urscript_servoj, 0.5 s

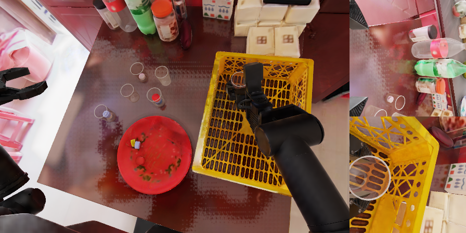R joints -18 -43 37 -93 -49 29 -9, 544 -218 52, 71 26 -66, 34 -94 0, 50. L joints 4 9 47 -129 -31 48 -90, 374 454 247, 75 -28 -60, -36 -93 -1, 103. Camera 189 -183 722, 25 25 -94, 23 -95 -19
servoj([-0.3162, -0.7580, 0.6416, -1.6270, -0.8562, 0.5010, -0.1507]) # right
rq_move(132) # right
servoj([0.0762, 0.1510, 0.8207, -2.2532, -0.5401, 0.8296, -1.5649]) # left
rq_move(0) # left

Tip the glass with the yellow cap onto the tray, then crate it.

servoj([-0.3167, -0.7602, 0.6395, -1.6306, -0.8581, 0.5010, -0.1499]) # right
rq_move(82) # right
